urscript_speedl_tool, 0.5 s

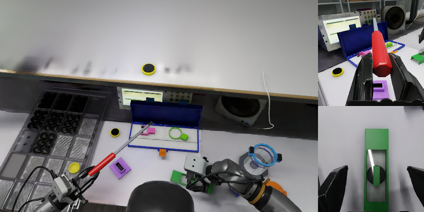R 118 760 239, -48 86 15, 32 1 95, 71. L -190 669 227, 72 -5 70, 70 6 -71, 18. Camera 820, 1 82 58, 100 -1 0

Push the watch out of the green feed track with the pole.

speedl(in_tool([-0.022, -0.001, 0.022, 0.00, -0.01, 0.01]), a=5) # right
rq_move(86) # right
speedl(in_tool([0.000, 0.000, 0.000, 0.00, 0.00, 0.00]), a=5) # left
rq_move(255) # left
